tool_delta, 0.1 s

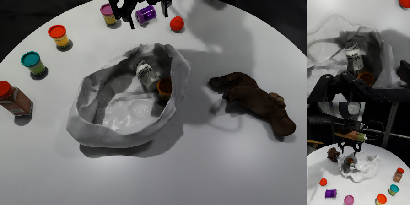R -13 379 407, 11 99 5, 93 -12 34, 73. Camera 563, 0 89 46, 100 0 0

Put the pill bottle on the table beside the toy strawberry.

R467473516498502483501
